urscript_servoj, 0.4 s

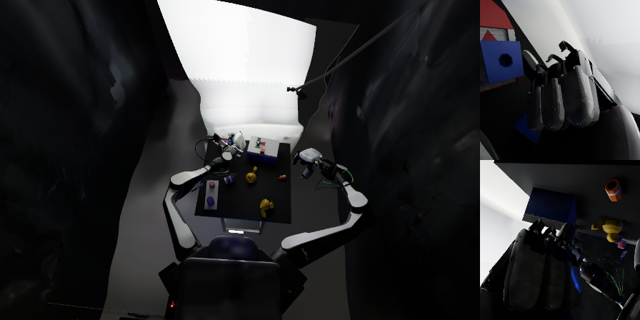R joints -42 -46 84 -46 39 9, 465 -286 103, -22 73 -65, -95 -30 -2, 69, tips 38 119 69, 41 24 77, 23 74 5, 38 72 -10, 49 71 -26. L joints 20 -95 101 100 16 17, 635 90 62, 22 27 -94, 77 -64 0, 42, tips 33 -106 75, 34 -38 78, 17 -76 7, 31 -76 -4, 42 -80 -24. Camera -171 -5 1272, 51 2 -86, 4 -100 0
servoj([-0.7249, -0.8111, 1.4657, -0.8076, 0.6722, 0.1522]) # right
rq_move(67) # right
set_thumb([0.038, 0.119, 0.069]) # right
set_index([0.041, 0.024, 0.077]) # right
set_middle([0.023, 0.074, 0.005]) # right
set_ring([0.038, 0.072, -0.010]) # right
set_little([0.049, 0.071, -0.026]) # right
servoj([0.3443, -1.6643, 1.7567, 1.7489, 0.2798, 0.3012]) # left
rq_move(141) # left
set_thumb([0.033, -0.106, 0.075]) # left
set_index([0.034, -0.038, 0.078]) # left
set_middle([0.017, -0.076, 0.007]) # left
set_ring([0.031, -0.076, -0.004]) # left
set_little([0.042, -0.080, -0.024]) # left

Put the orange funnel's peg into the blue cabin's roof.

rq_move(51) # right
servoj([0.3426, -1.6620, 1.7572, 1.7684, 0.2780, 0.2843]) # left
rq_move(114) # left
set_thumb([0.033, -0.107, 0.076]) # left
